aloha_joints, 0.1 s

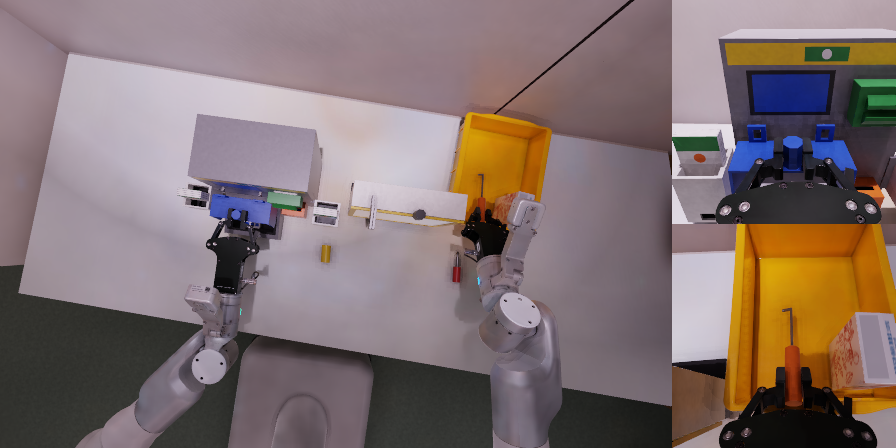R joints 59 34 -47 -61 74 49 -27, 698 -330 85, 72 -6 -69, -8 -100 0, 14. L joints -27 25 42 -96 -35 10 40, 623 139 168, 100 0 2, 0 -100 0, 16. Camera 605 -44 812, 5 1 -100, 14 -99 0
[-0.468, 0.437, 0.732, -1.676, -0.615, 0.169, 0.706, 0.23, 1.024, 0.595, -0.814, -1.066, 1.290, 0.849, -0.476, 0.20]

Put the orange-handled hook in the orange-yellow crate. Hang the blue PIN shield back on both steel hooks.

[-0.468, 0.437, 0.732, -1.676, -0.615, 0.169, 0.706, 0.01, 1.086, 0.517, -0.878, -0.883, 1.219, 0.787, -0.367, 0.00]
